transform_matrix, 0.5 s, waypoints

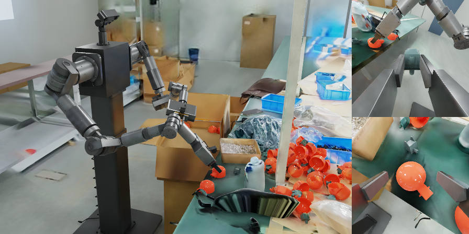R 720 -295 350, 56 32 -76, 48 -87 -1, 79. L 488 -137 454, 22 -91 -35, -91 -32 25, 21. Camera 1031 -1676 1093, -32 88 -34, 94 34 0
right matrix: 0.672 0.484 0.560 0.720 0.365 -0.875 0.318 -0.295 0.644 -0.009 -0.765 0.350; gripper: 0.079
left matrix: 0.342 -0.914 0.219 0.488 -0.268 -0.319 -0.909 -0.137 0.901 0.252 -0.354 0.454; gripper: 0.021

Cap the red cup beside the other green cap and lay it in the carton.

right matrix: 0.672 0.484 0.561 0.732 0.365 -0.875 0.317 -0.286 0.644 -0.009 -0.765 0.318; gripper: 0.039
left matrix: 0.351 -0.910 0.220 0.488 -0.258 -0.320 -0.912 -0.137 0.900 0.263 -0.347 0.453; gripper: 0.010
